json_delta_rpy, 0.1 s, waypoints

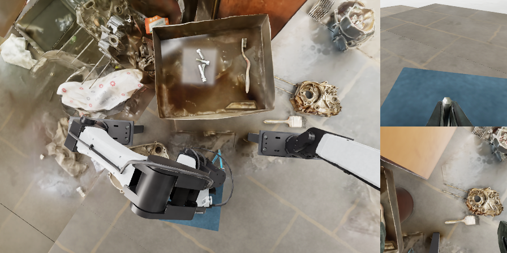R 272 -356 690, 43 -1 -90, -1 -100 0, 98. L -265 -40 303, -97 -7 -23, -8 100 2, 8. Camera 39 5 933, -1 3 -100, 7 -100 -3

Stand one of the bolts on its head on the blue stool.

{"right": {"position": {"x": 0.1, "y": 0.0, "z": 0.1}}, "left": {"position": {"x": -4.7, "y": -5.2, "z": 0.4}, "rotation": {"roll": -2.7, "pitch": 1.1, "yaw": -1.3}, "grip": 0.00}}
